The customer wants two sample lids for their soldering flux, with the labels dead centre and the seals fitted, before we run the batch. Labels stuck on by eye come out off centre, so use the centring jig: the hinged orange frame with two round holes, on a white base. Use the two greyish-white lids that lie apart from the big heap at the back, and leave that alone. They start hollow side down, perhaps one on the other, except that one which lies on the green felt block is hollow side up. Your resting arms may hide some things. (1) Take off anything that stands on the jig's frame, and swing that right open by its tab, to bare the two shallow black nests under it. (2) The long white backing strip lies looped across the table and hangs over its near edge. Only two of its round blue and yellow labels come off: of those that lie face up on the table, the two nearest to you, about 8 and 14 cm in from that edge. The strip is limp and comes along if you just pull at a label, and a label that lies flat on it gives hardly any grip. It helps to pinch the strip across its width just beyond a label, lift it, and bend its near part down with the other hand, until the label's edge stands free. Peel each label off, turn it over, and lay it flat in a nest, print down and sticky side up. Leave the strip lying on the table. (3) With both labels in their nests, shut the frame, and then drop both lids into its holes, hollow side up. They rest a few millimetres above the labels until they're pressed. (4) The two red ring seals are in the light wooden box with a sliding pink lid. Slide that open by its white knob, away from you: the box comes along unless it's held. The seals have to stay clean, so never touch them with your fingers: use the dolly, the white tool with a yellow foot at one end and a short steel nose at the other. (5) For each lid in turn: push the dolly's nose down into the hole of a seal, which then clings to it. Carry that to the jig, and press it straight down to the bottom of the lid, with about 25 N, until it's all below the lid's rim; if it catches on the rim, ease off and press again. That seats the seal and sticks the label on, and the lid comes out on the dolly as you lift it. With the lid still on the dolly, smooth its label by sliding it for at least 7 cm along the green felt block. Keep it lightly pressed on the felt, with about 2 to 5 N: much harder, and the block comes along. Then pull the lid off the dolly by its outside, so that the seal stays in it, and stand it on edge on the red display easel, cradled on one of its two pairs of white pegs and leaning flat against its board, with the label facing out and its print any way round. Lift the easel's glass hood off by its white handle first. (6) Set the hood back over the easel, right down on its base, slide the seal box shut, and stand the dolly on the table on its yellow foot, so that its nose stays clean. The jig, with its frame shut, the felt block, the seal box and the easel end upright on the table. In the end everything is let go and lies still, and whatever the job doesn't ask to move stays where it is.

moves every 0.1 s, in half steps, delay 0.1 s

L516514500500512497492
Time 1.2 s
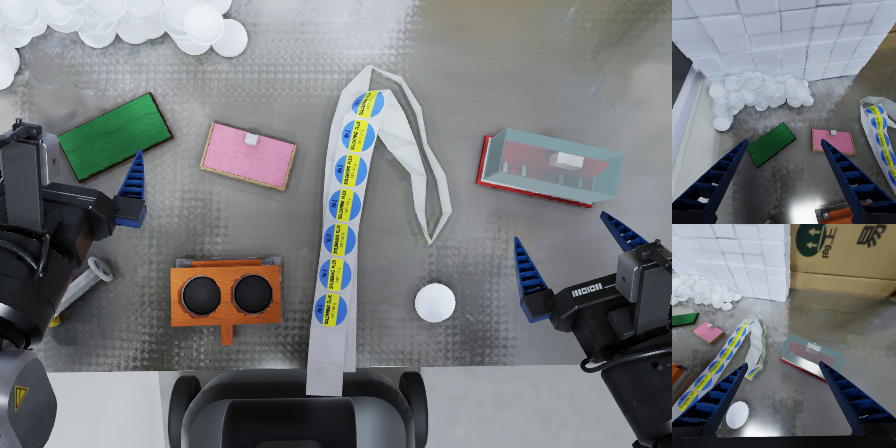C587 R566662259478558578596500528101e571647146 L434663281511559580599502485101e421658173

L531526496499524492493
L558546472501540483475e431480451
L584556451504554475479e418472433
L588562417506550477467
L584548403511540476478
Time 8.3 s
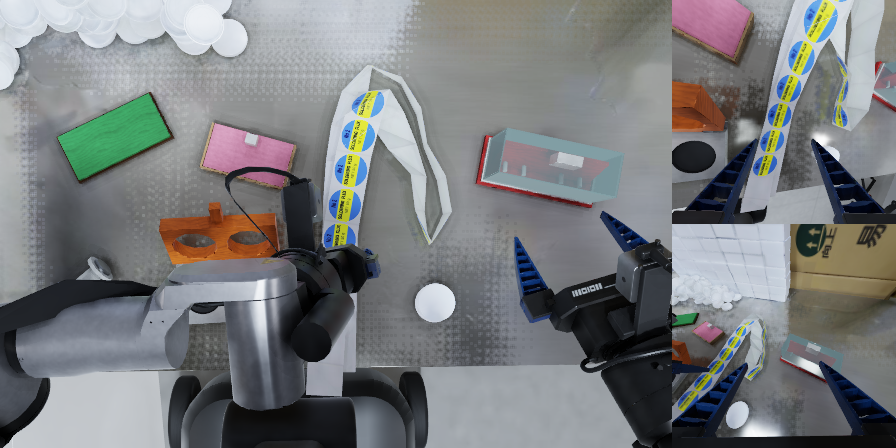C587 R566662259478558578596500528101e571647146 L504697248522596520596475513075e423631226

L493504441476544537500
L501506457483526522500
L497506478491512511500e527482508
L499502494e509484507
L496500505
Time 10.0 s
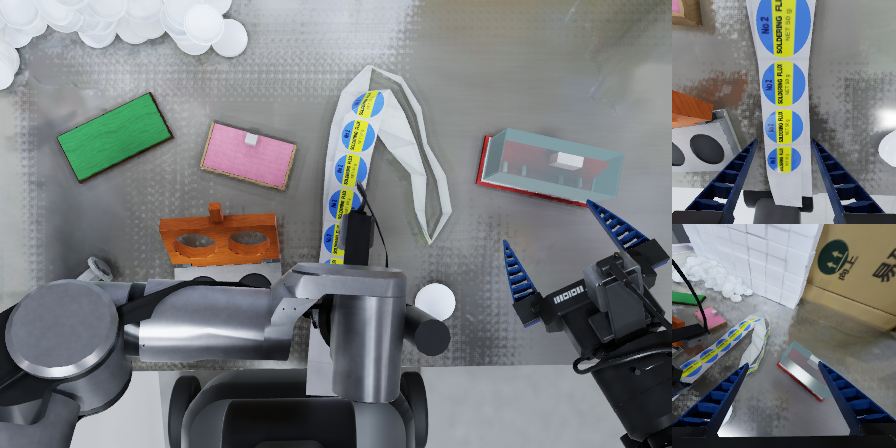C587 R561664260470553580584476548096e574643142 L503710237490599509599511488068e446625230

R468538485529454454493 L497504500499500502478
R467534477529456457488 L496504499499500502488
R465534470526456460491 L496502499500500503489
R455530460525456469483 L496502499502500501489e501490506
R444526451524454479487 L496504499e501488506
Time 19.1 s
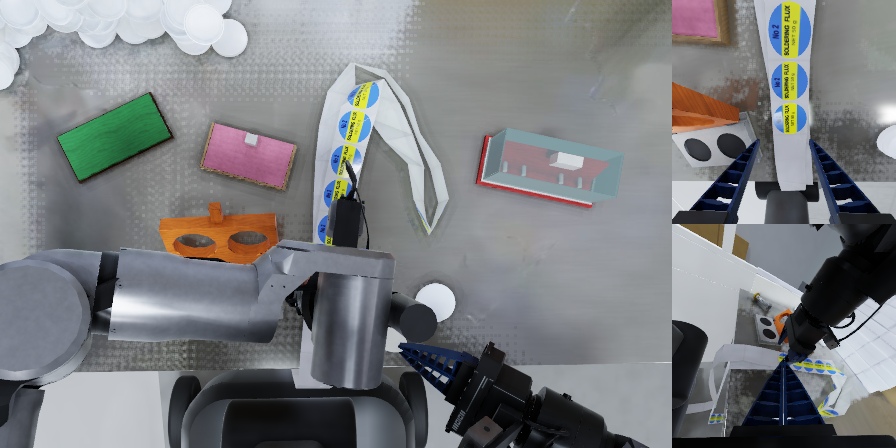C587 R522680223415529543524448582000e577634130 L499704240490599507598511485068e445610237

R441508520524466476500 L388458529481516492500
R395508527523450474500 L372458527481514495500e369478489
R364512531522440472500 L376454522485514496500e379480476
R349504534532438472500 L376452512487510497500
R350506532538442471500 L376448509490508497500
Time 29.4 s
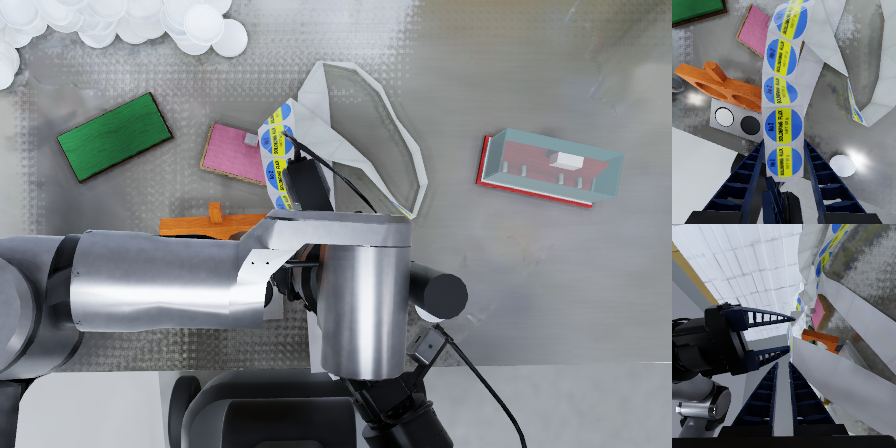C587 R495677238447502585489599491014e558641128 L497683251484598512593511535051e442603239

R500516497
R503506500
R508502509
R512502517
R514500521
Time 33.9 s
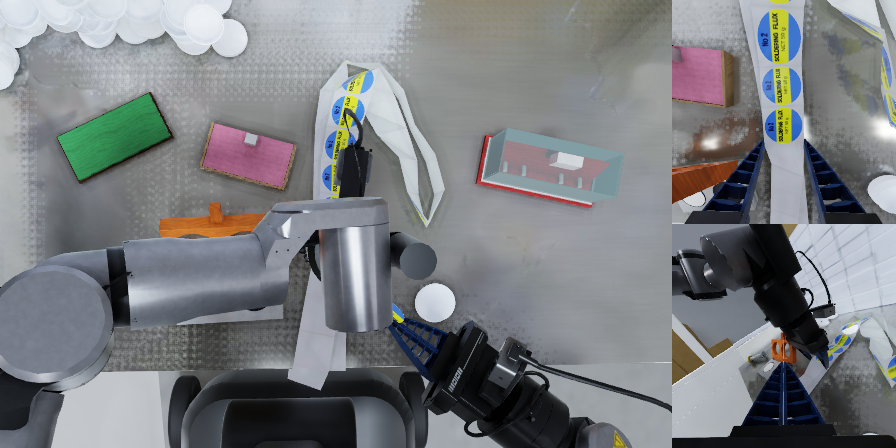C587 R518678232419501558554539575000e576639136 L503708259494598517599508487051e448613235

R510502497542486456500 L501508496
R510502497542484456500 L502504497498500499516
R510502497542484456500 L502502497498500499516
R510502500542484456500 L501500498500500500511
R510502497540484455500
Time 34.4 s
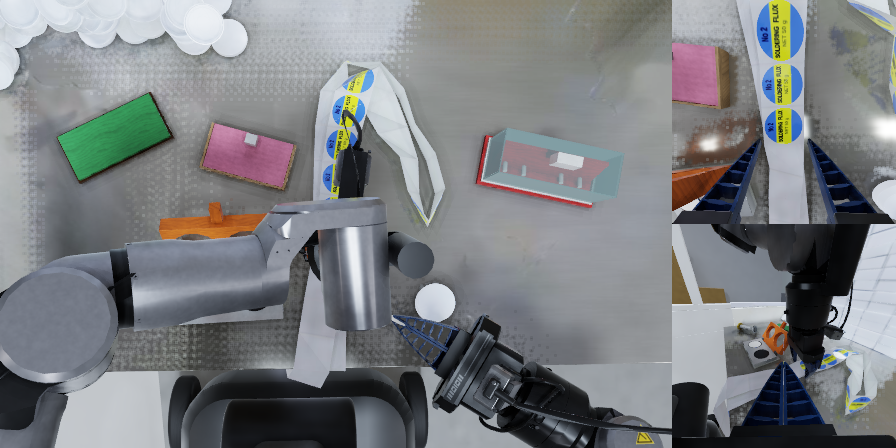C587 R520679232414514550548485587000e579638137 L503710259495598517599508487065e448613235

R510504497540484455500 L503480500500500500505
R510504497540484455500e497494490 L503462500501500498505
R503506500539484460500e495498493 L501426511503512490505
R494504501537482463500 L495402519504524482500
R468512505536470464500 L464392517501526473500
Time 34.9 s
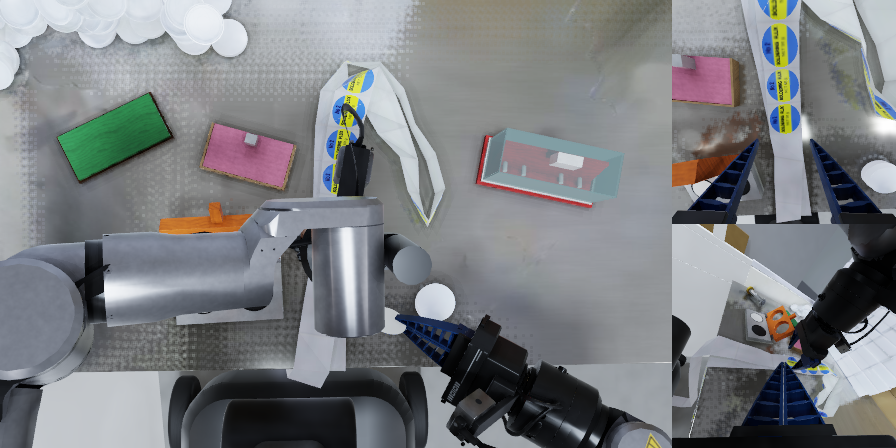C587 R521680231416531545519439577000e581637138 L502700260499598518598504481071e441608237

R440514509536460464500 L435396505496526469500e337460494
R404516516548446459500 L398424491489516476500e336476473
R382518521560434453500 L384450473484506482500
R369518524564432454500 L374480462478500498500
R369520524567432453500e462552620 L374496460476500511500
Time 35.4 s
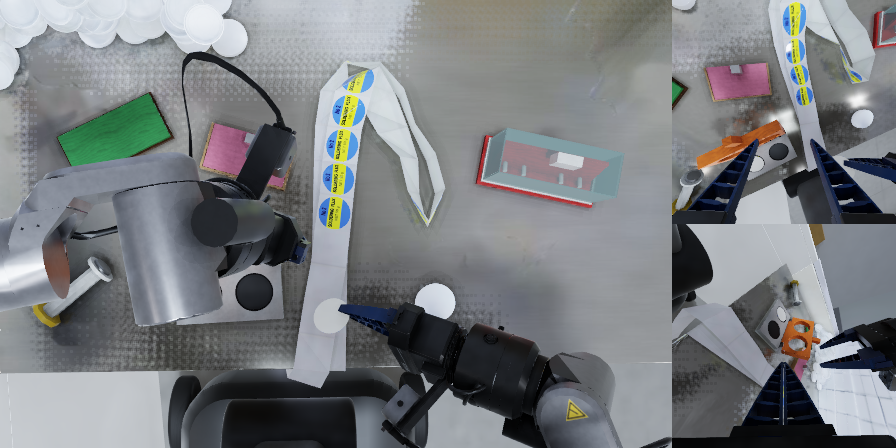C587 R505685234416548526468418547000e584642152 L483681259520597510593484466072e408599234

R374526521559440457500e445548612 L388504461474504523500
R380530523554446461500 L399504464474506533500
R415528512536462470500 L433500478481506531500
R445518505520478480500 L462496490487506523500e521506512
R479512501507492491500 L485496496494504511500e511508506
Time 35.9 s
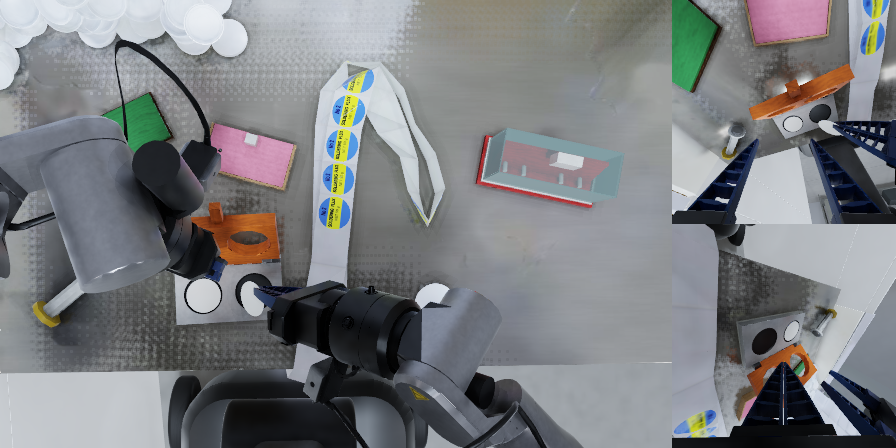C587 R477693239428568516430431481000e572652178 L455681250499599488594497465072e401595231

R493504499
hold
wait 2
R500516500
R502530501502500501500
R500530500
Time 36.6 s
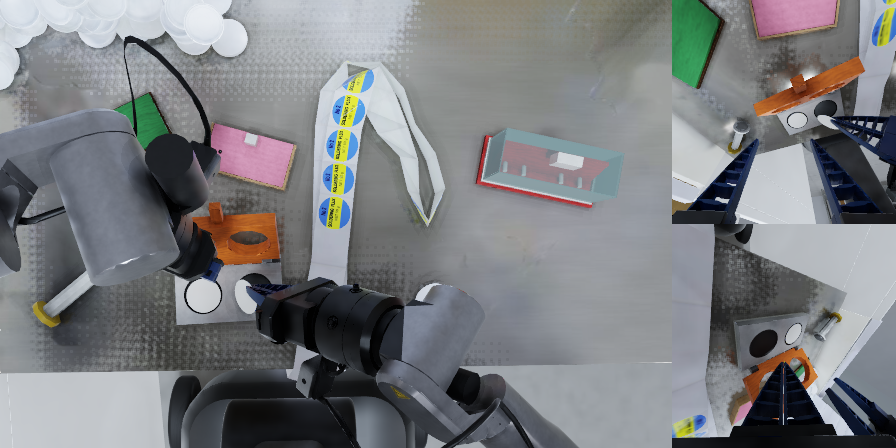C587 R474696240430570516429434475000e570653180 L454681249494599486593500463072e402596232

R501524496
R500512497
R500508497
R498504499500500500514
R500502497500500500510
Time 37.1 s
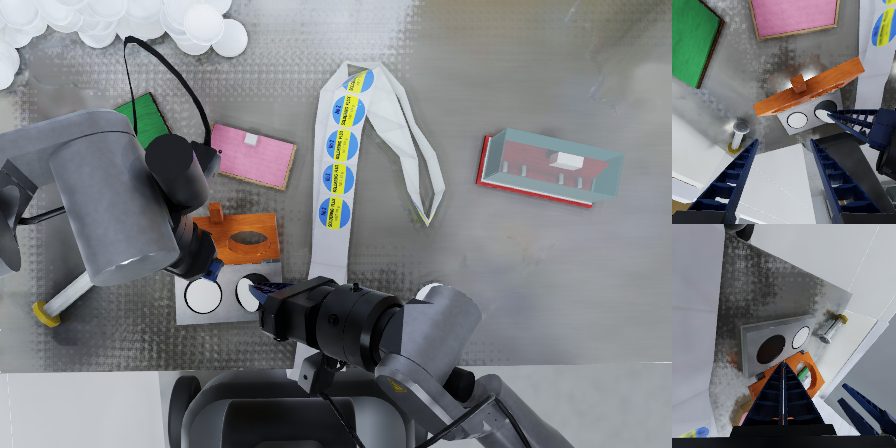C587 R474700240430570517429434475002e570653179 L454681249494599486593500463072e402596232

R500500497500500500506
hold
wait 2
R508490496
R521480493
R531470493
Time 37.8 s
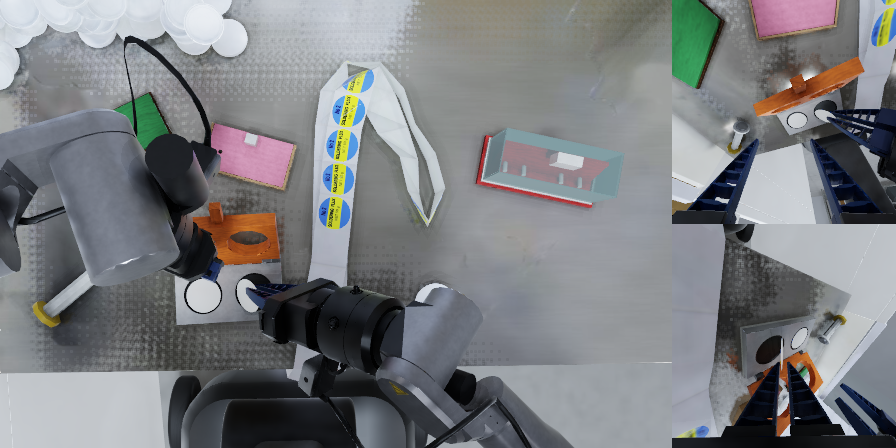C587 R475699239430570516429434475010e570652179 L454681249494599486593500463072e402596232

R533462493
R529462495
R525464497
R514480498
R504494501
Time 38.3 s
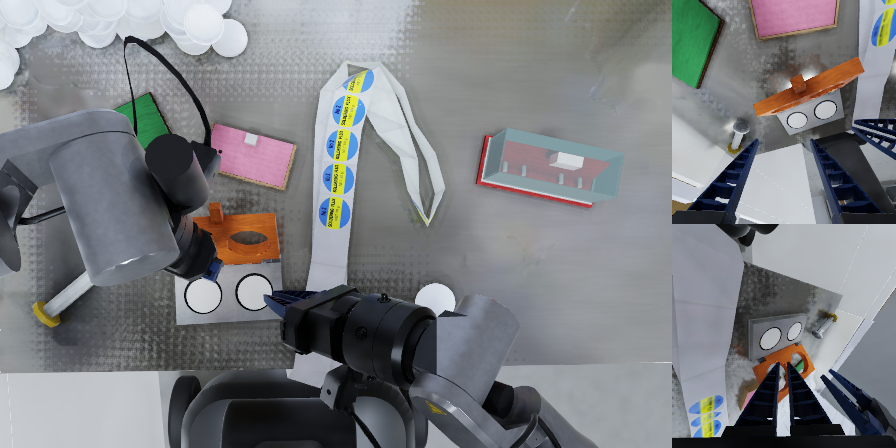C587 R481690238430570516429434475010e576650178 L454681249494599486593500463072e403596232

hold
hold
R522496497 L510500520501492498486
R541492494 L519498540501484498486
R572488493493508499500 L532496566503474500461
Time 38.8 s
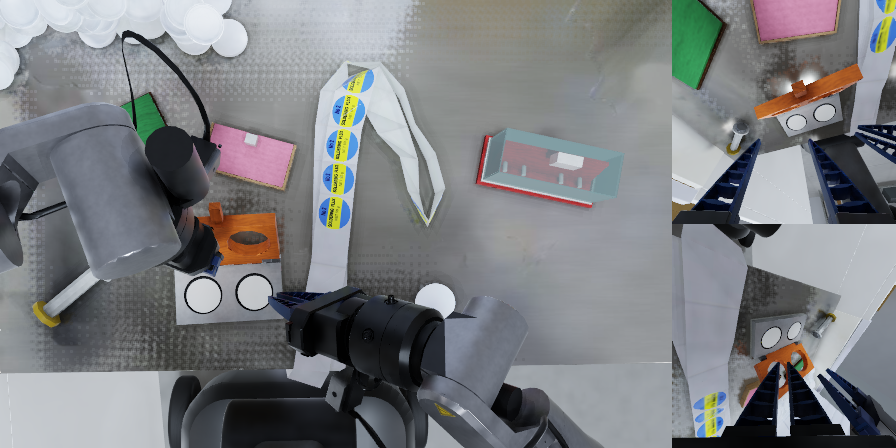C587 R484689237430570516429434475010e579648176 L455681252495599486594500467063e404597233

R591486488485514503500 L540494582504470501468
R589502491464534507511 L538496581504470498460
R575516495447550509511 L534498573504472498470
R564520499437560512518 L522522543503482500484
R563520504435568515512 L512546517500494500500
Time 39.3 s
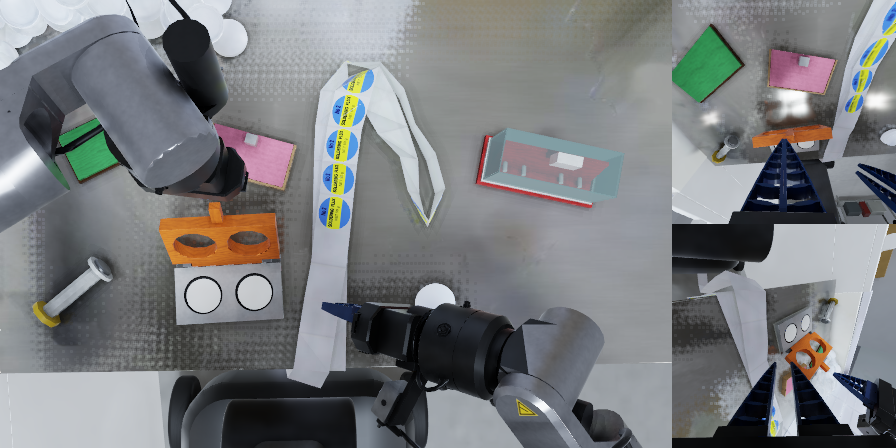C587 R503689235430570514433428517022e588642168 L463681270499599489600500491000e416599237

R559520506436572516517 L499546492e505536497
R559522503439574516511 L498530480e491528493
R558522500442576516516 L503502470
R560524498445578515511 L500484467
R561524497448580515517 L500478467
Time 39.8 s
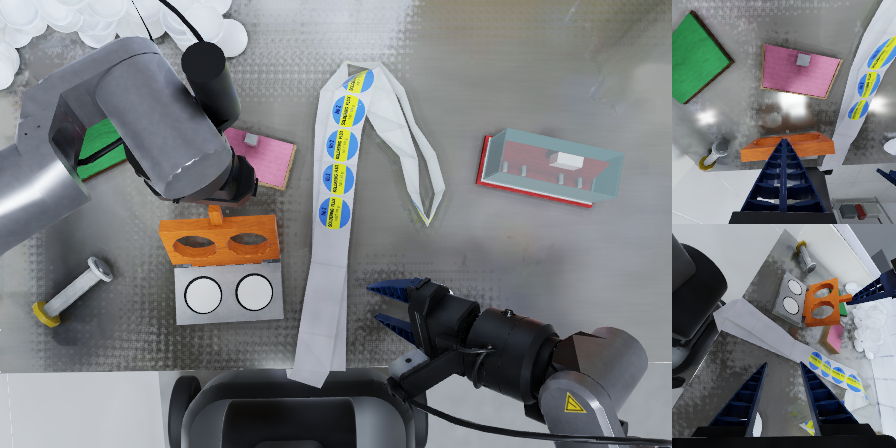C587 R517694236431569522480453586048e585642156 L465687267499599488600500492000e416603237

R561522494450582515512 L499480466
R561520487457584512517 L501480457
R561518484459588511512 L501480450
R562508480467584507507 L503484428
R560500481478578503500 L504488411
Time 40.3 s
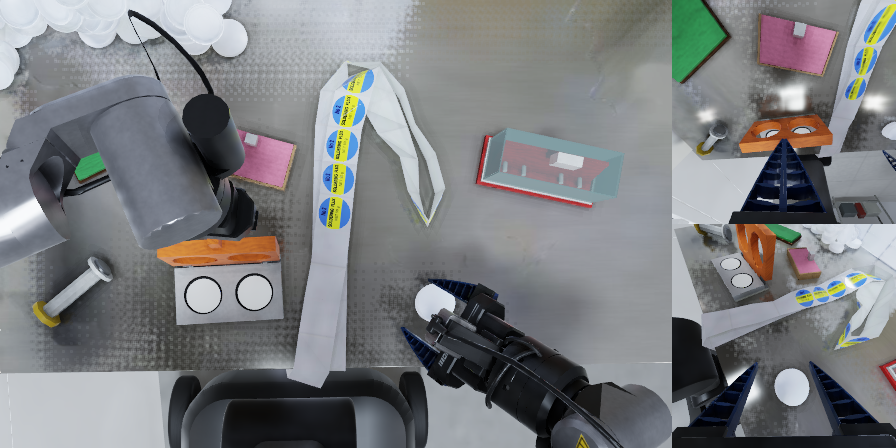C587 R533700233448575540555493584072e575642141 L465682256499599489600500493000e410601235

R544494483487556500500 L504508404
R528492487493536499500 L503524406e475530483
R515494494497516498500 L499544410e484544482
R504498498e515490497 L502554420
Re524490499 L501560437
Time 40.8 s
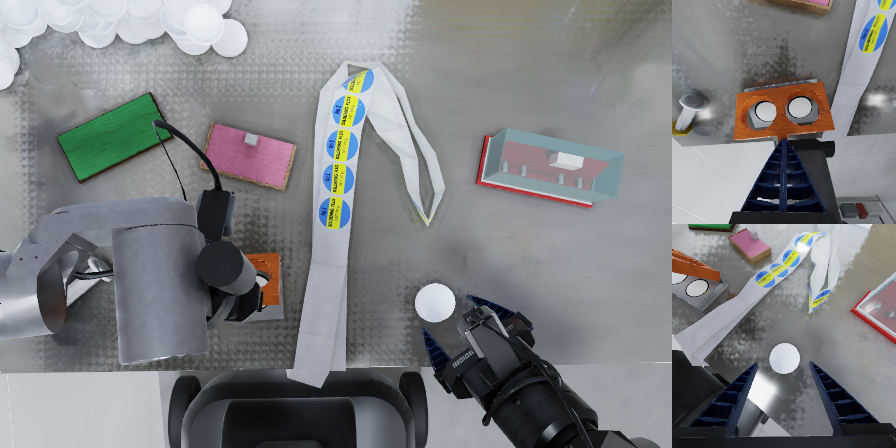C587 R542699231465579549581500558073e563642131 L467687234499599489600500493000e404606231

L500558452
L499550469
L500544477
L498536486
L497530490
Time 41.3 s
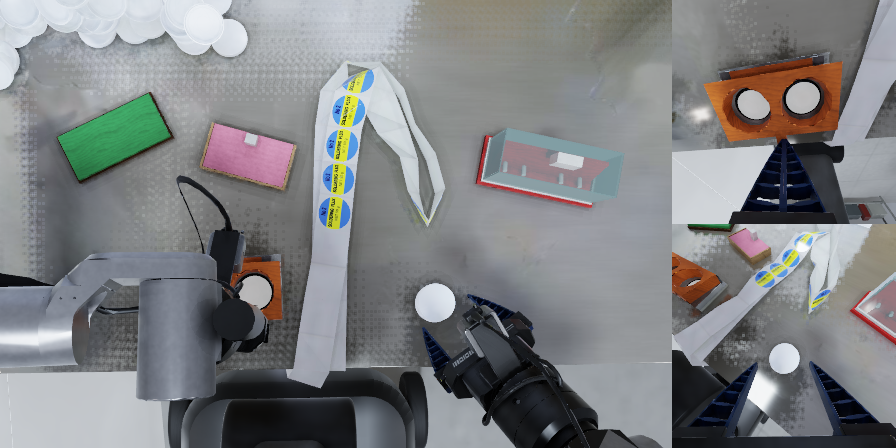C587 R542699231465580549581500559073e566641131 L467699225500599489600500492000e404613229

L498518496
Re508494499 L498506499
Re511494499 L500482500
L500458503500502500500
L518426535500516484518
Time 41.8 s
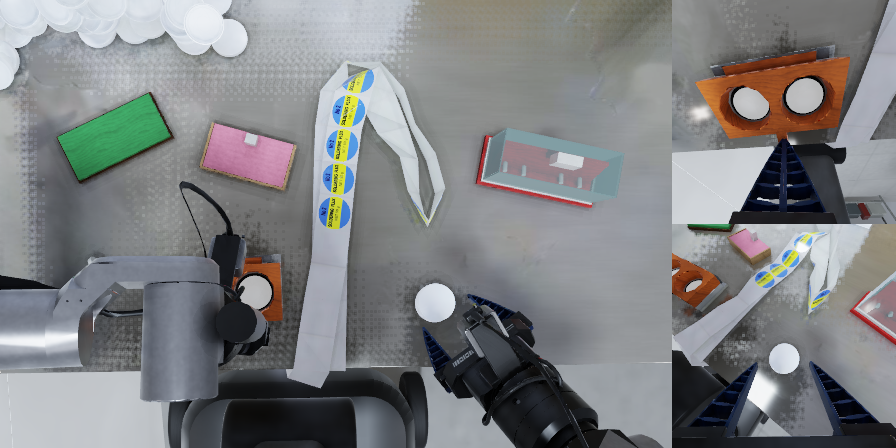C587 R542699231465580549581499559073e567640131 L467699224499599488600500492000e404614228

L537408562498530470518
L551398591502534458535
L556398600504538452523
L557396603509536443535
L559394600512536436524e489510491
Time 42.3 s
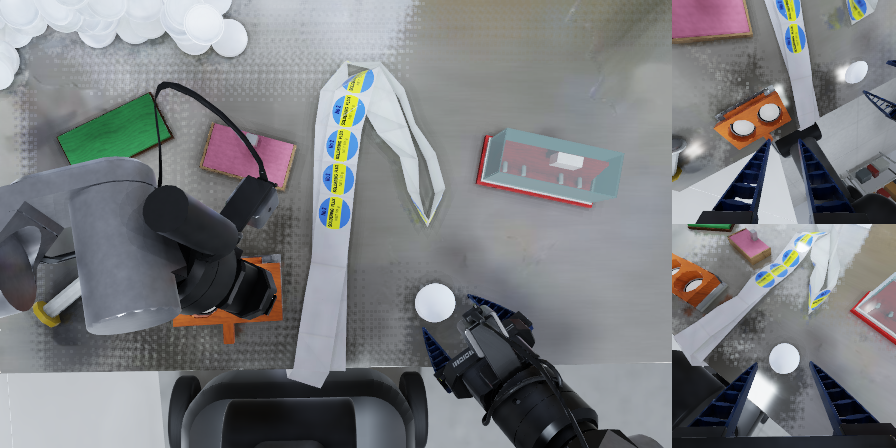C587 R542699231465580549581499559073e568640131 L479675241528595484586468461044e400605229

L549402589516528434521e487528485
L546410577516520434509
L528438555513510451505
L514460537509502469500
L506482515503500487500
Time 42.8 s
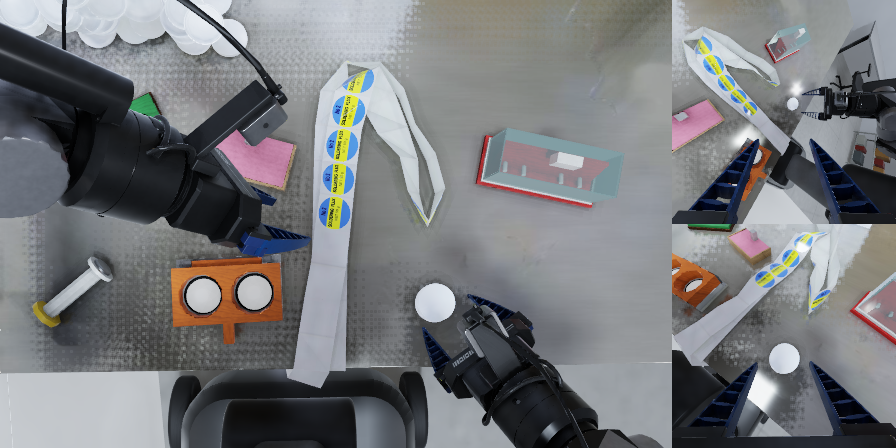C587 R542699231465580549581499559073e568640131 L490654260569571485550439439070e398609226

L502494504
hold
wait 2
R499514504
R495526509
R492534514499500502495
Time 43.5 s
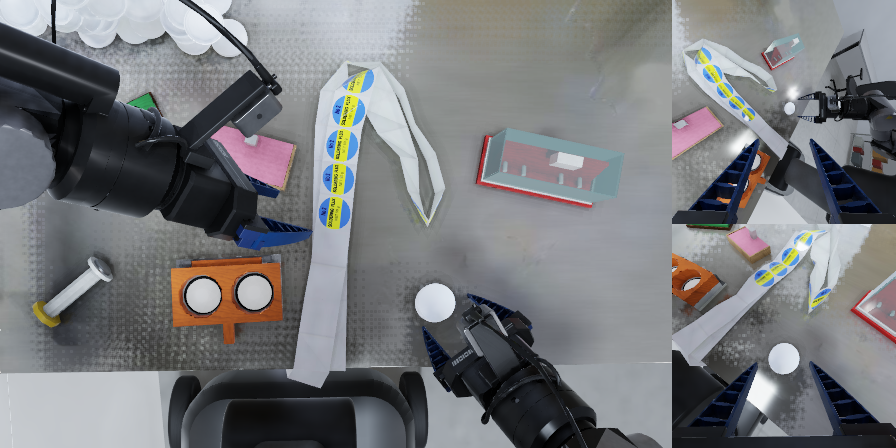C587 R542700231465580549581499558073e567640132 L490652261571569486548438439070e397610226

R489536517500500503495
R492530514502500501495
R493522509
R495512506
R496506505e511500506
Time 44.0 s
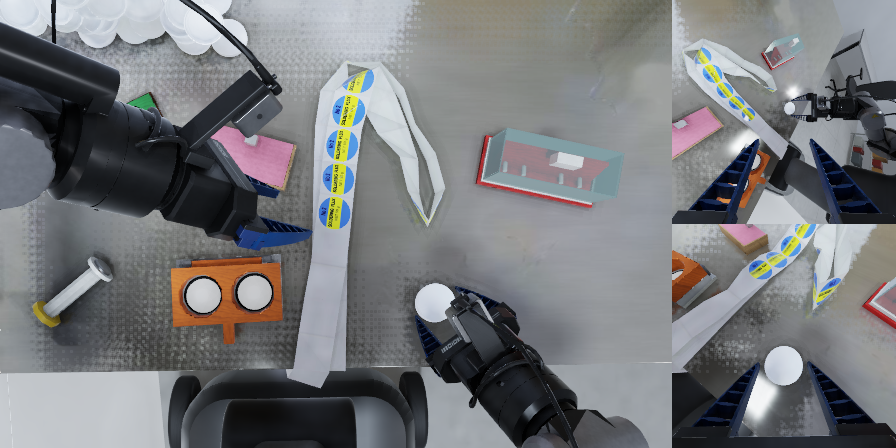C587 R540708233465579549581500558067e566643134 L490652261571569486548438439070e397610226

R498502503500500500460e512498504
R499502502500500500460
R500500503500500500460
R500500503500500500460
R500500500500500500460
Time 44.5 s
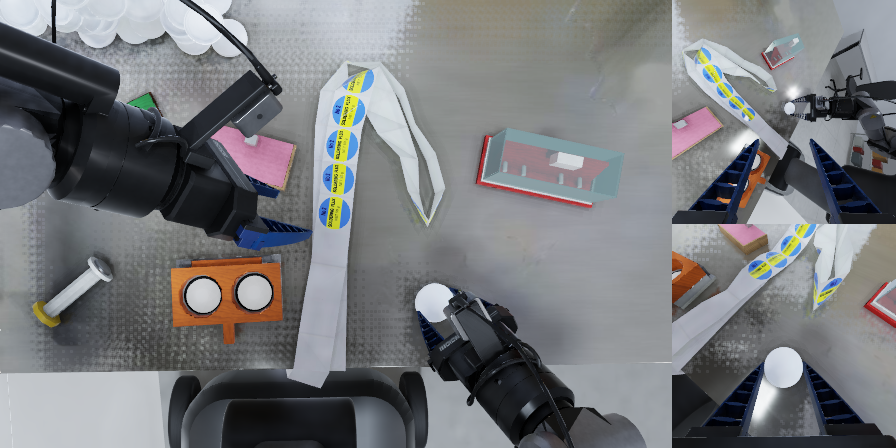C587 R540708234465579550581500558053e567643135 L490652261571569486548438439070e397610226

R500500500500500500460
R500480500
R501458498500500503490
R481438511502504530490
R461432520504508556490
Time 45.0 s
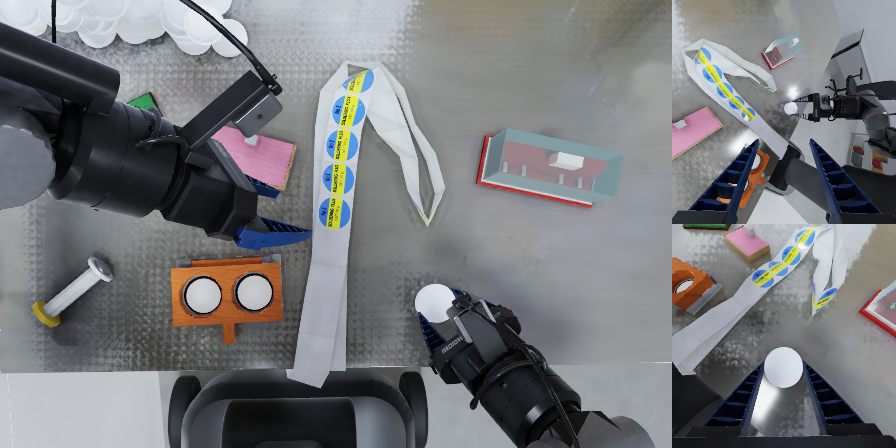C587 R538702234460577550581505558053e568642135 L490652261571569486548438439070e397610226

R461432533494516576490
R461434540482518590490
R459432546473516593490
R454430545463512593490
R448428540455508589490
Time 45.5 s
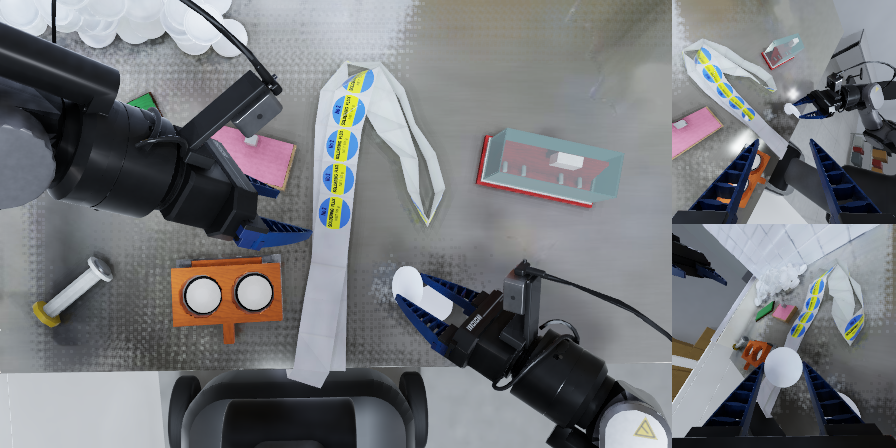C587 R525684242422538549559570540053e572645143 L490652261571569486548438439070e397610226

R448428538448504586490
R444436532439498581490
R444444532432496577490
R447454532427496570490
R451462530423494566490
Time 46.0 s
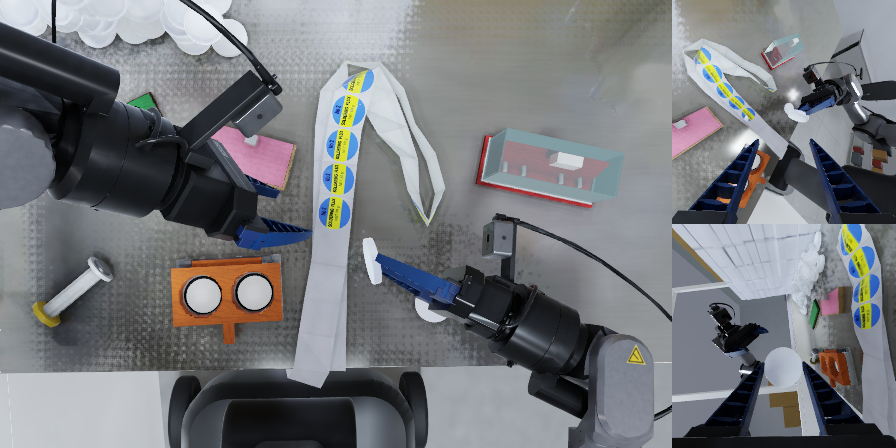C587 R512667250410498543491598485053e569652158 L490652261571569486548438439070e397610226

R456474534419494561490e495506529
R457484535417496557490e496504522
R461494528427496547490
R463494524438498540490
R466484517464498523490
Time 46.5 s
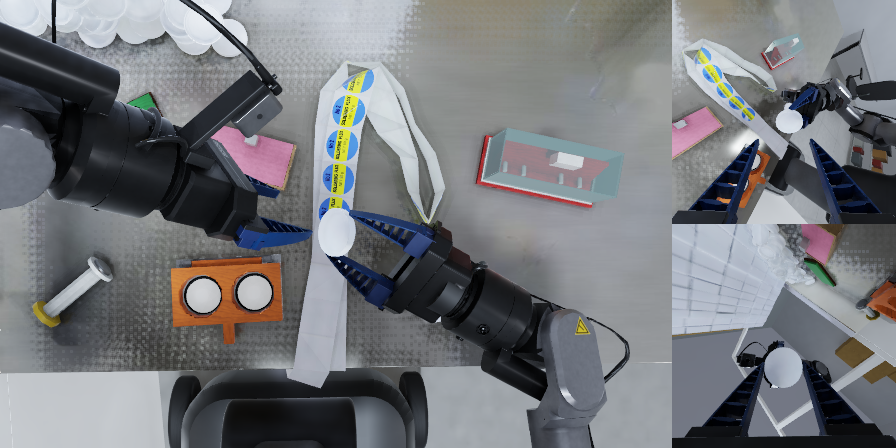C587 R502662258414485548451548427053e567654164 L490652261571569486548438439070e397610226

R468474508491498508490
R482482504
R493492502e509498505
R499496502e512496504
hold
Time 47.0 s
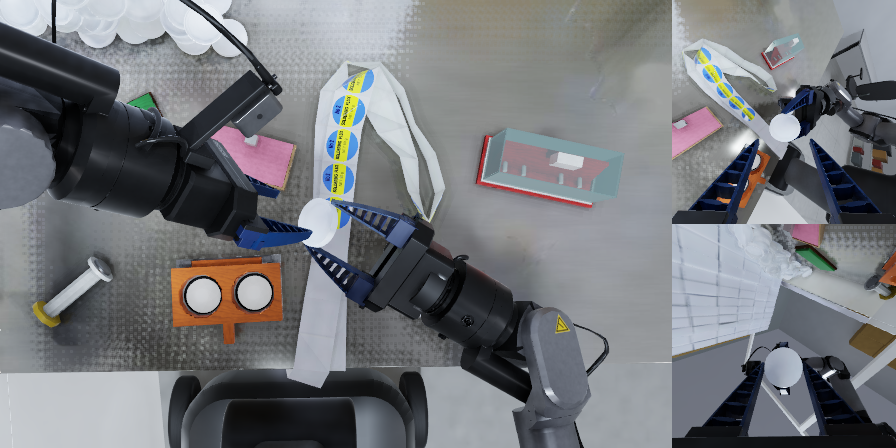C587 R497660259414483549448537423053e566654164 L490652261571569486548438439070e398610226

hold
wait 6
L508510496
L518518494
L526528490
L529532489
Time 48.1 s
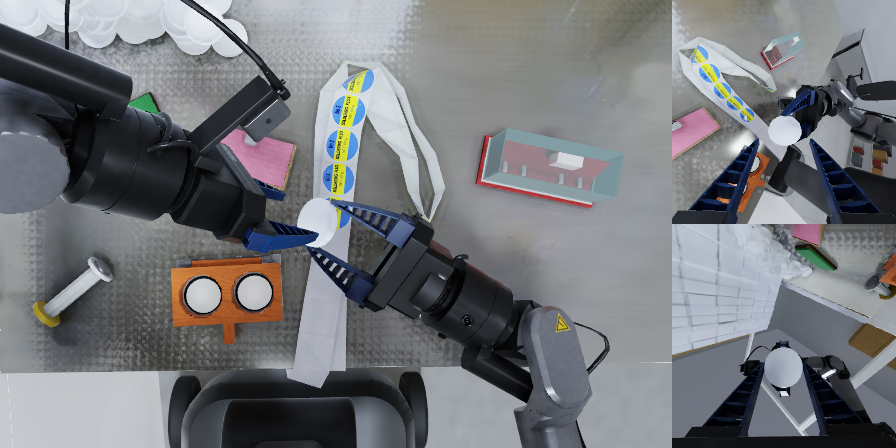C587 R497659260414483549449537423053e567654164 L492654261571569486548438439070e398611226

L522526492
L517516495
L510508500
L504506501
L500502503501500498460
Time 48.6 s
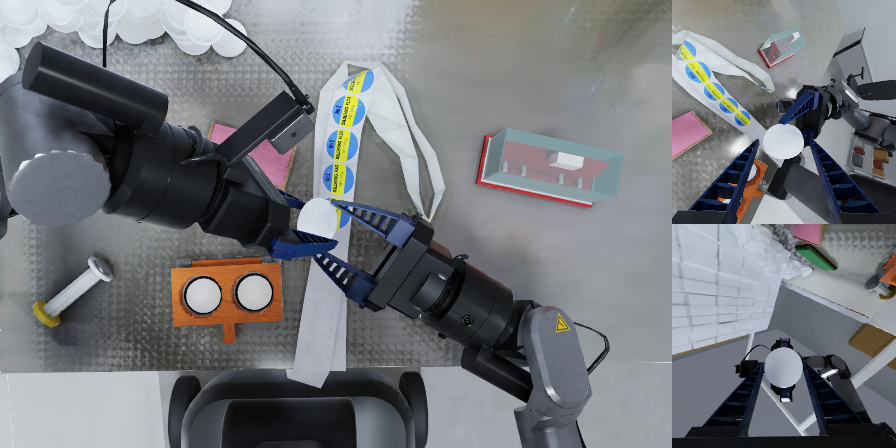C587 R497659260414483549449537423053e567654164 L497659259571569485548437439070e401614227

L499502502501500498460
L499500502500498500460
L502500501500498500460
L502500501500500500460
L500500503500500500460
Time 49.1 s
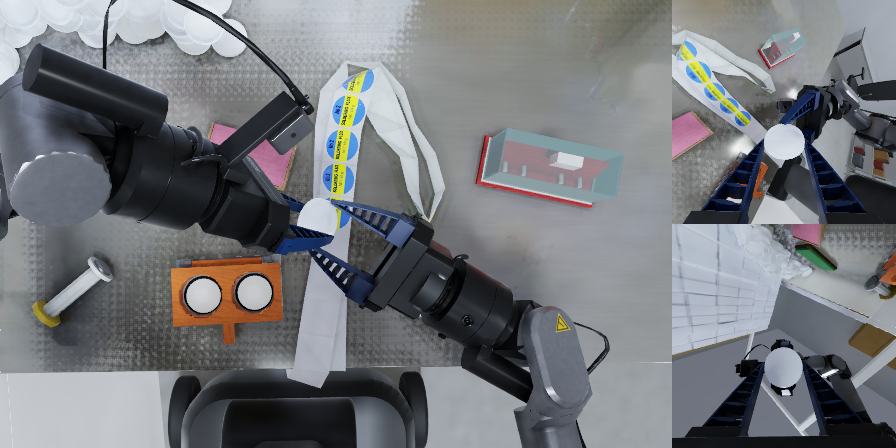C587 R497659260414483549449537423053e567654164 L497659259571569486548438438053e401614226

hold
hold
hold
hold
R500500500500500500514
R500500500500500500513
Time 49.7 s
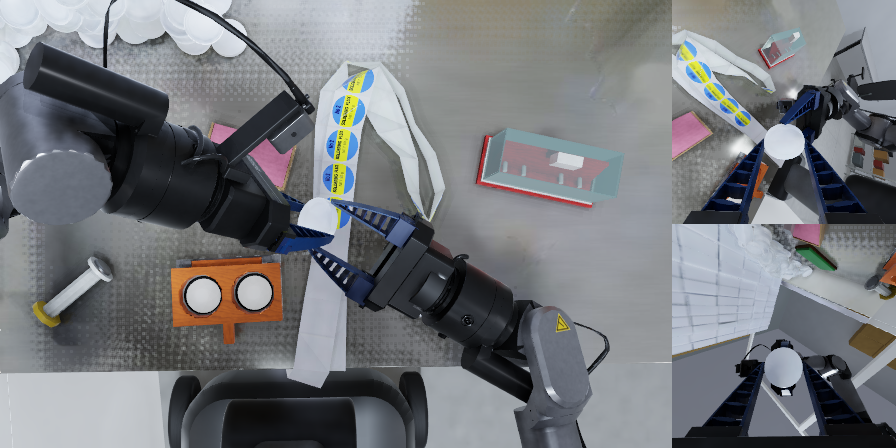C587 R497659260414483549449537423053e567654164 L497659259571569486548437438053e401614227

R500500500500500500511
hold
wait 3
R518514494 L484488500500500503490
R535526487 L470478502
R552538480523502474500 L453506489501502528490
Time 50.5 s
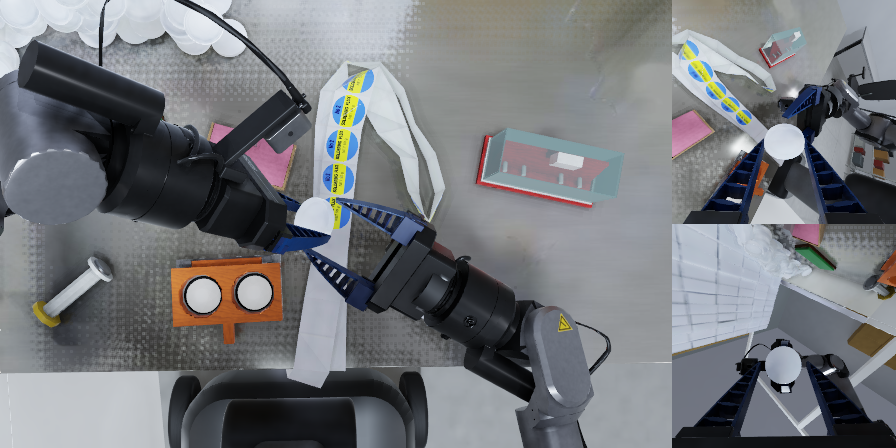C587 R499660259414483548449538423064e568653164 L495658259571569486549438439053e401613227

R556542470545502452500 L443542473500504551490
R556542468558498436500 L430574453508510567490
R551544464565494427500 L413598442512512575490
R553548465565486421500 L408604436517520566490e515506507
R556556465560484417500 L407602437521524554490e505524497
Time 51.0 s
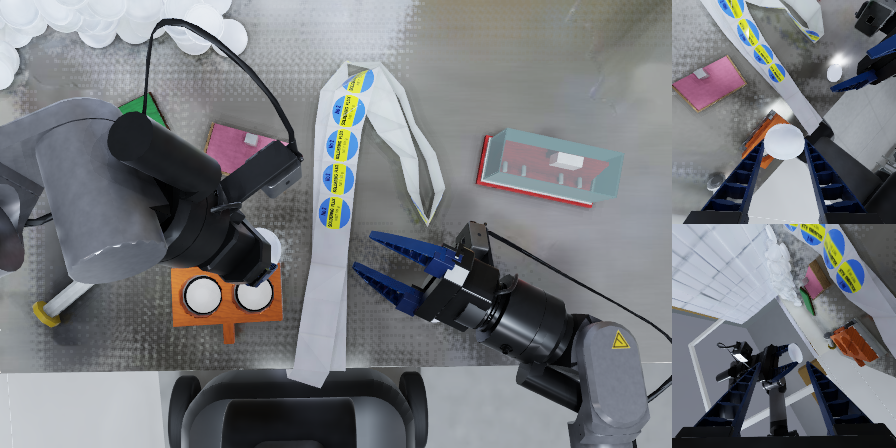C587 R511671251410507542485587453064e576649160 L477674250526596489569473432053e402605230

R559560467557480415506 L414592438517526536490
R560564466554476415506 L419584441513530523490
R561562464551472415505 L438558459509520512490
R561564459551468415500 L461536469503512505490
R557558456550464417500e515464451 L483516486
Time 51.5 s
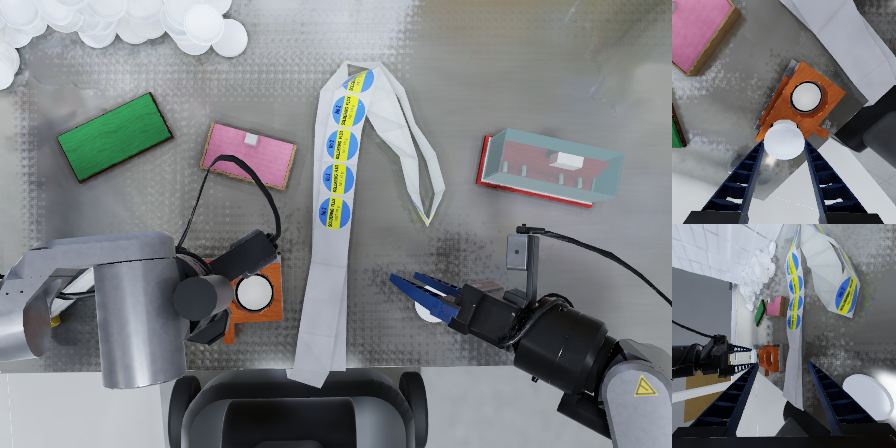C587 R527688243425554540561579507071e588639152 L459694238501600500556500417053e398610226

R552556450547462417500e503468441 L492506494
R548544451543462422500
R544536448538462428500
R531522461525472451500
R516514470513484470500
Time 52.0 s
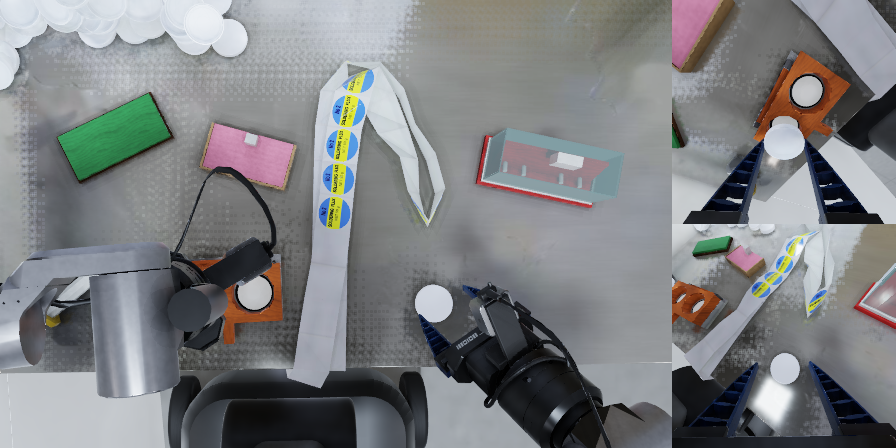C587 R540699234458577548584514552071e589631140 L457695237500600501555500417053e397610225

R508506486507492485500
R497502490
hold
hold
R493514502 L498516499
R488528506 L497532498
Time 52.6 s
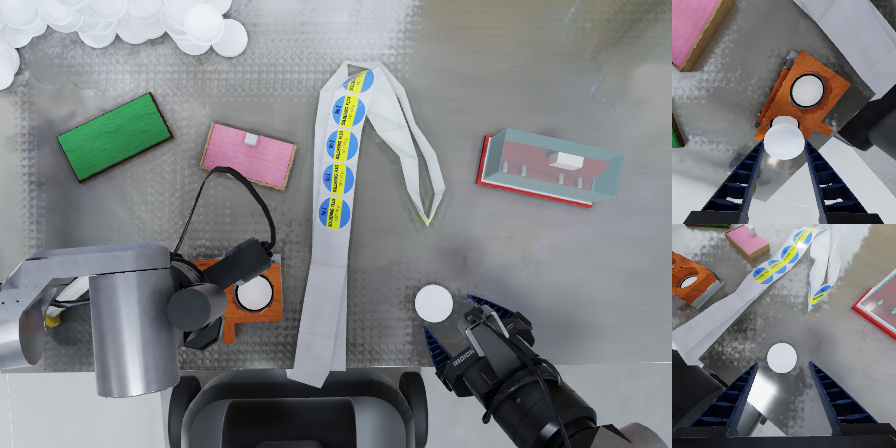C587 R543701231465579549581499559071e587630136 L457695237500600501555500417053e397611225

R487538510 L497534495
R487540513 L498526496
R489532511500502500495 L500516500
R490522510500500500495 L500508500
R494512508 L500502500500502500514
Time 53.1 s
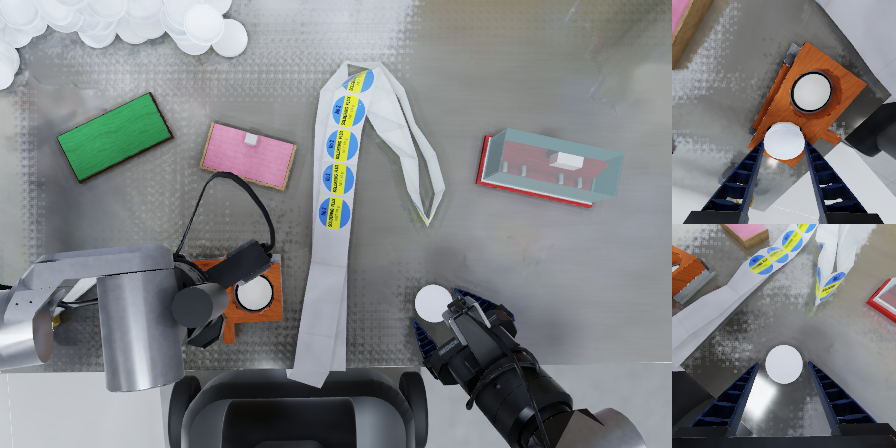C587 R540709232465580549581499558070e584634138 L457701236500600501555500417053e397614224

R498506506 L501502498500502500511
R498502503502500501460 L501502498500500500510
R499502502500502500460
R498502499499502502460
R500502497499500502460
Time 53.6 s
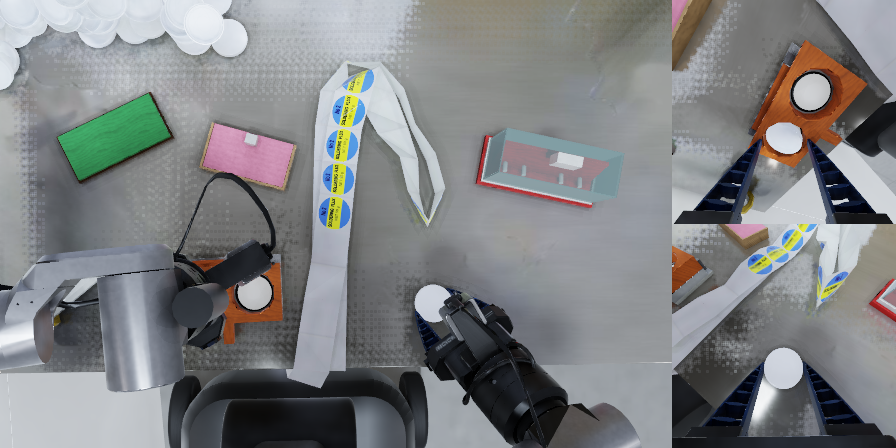C587 R539711234465579550581499558053e583636139 L457701236500600501555500416063e397614224

R501502498500500500460
R503502500500500500460
L502478501
L505456504498500499500
R501480498 L531428529493498489500
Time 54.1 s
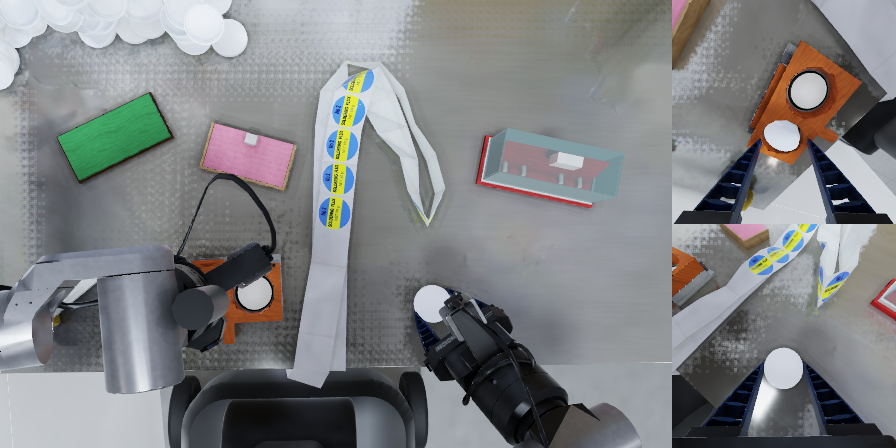C587 R539711233464579550581500558053e583636139 L457700236500600500555500416063e397613224

R501460496 L557412547486494482500
R480442510493504525490 L575398566485488468500
R460436519487506549490 L584392568482486458500
R460434538481516564490 L581390571484480449506
R457438542469526575490 L583388570484476442506
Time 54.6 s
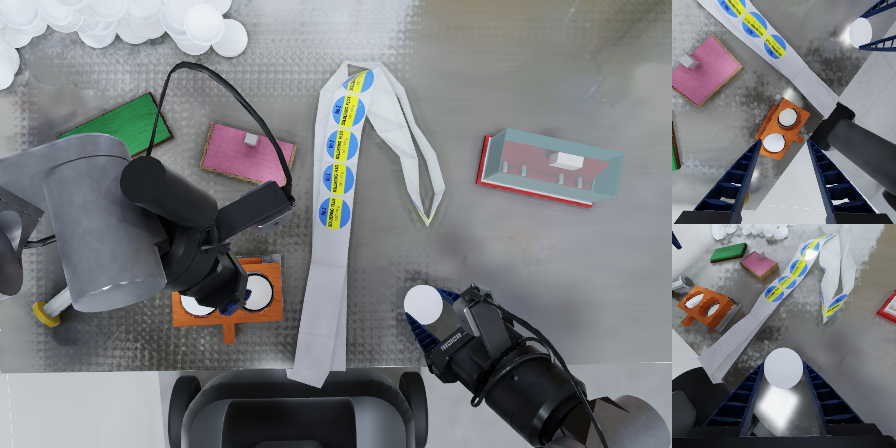C587 R532698235447571545580526554053e589633143 L474676247527595486557472423064e399606228

R459440546463532580490 L570398563486474440500
R455440544457534583490 L561408558487476442500e494536485
R452440541453532585490e453554524 L539436541492482458500e498536486
R449438539452528584490e443556521 L527460524494488472500
R449436539449524585490 L513480510497494488500
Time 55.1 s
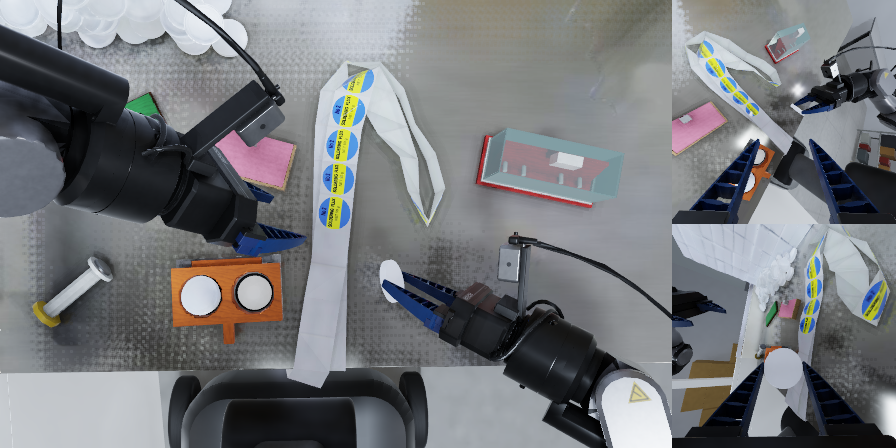C587 R519682244417535544543590510053e586640152 L489654260569571486549440437068e398610226

R449438536446520585490 L503494505
R450446535440512580490
R450450532435506579490
R453456534432500574490
R454464533429494571490
